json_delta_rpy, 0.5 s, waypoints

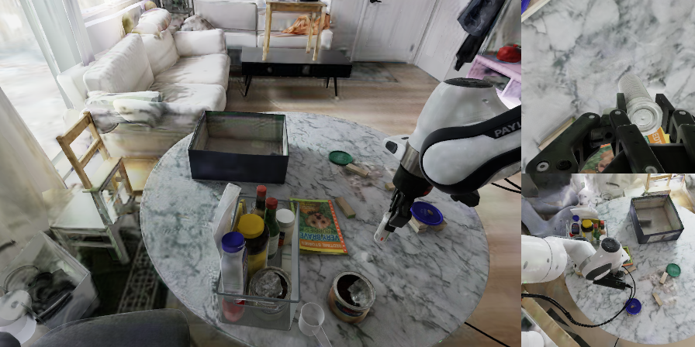R 505 -90 102, 1 1 -100, -47 88 0, 34. Camera 369 454 597, 59 -51 -63, -63 -78 5

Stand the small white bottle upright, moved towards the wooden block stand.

{"arm": {"position": {"x": -27.3, "y": -49.9, "z": -2.0}, "rotation": {"roll": -0.5, "pitch": 1.0, "yaw": -0.5}, "grip": 0.00}}
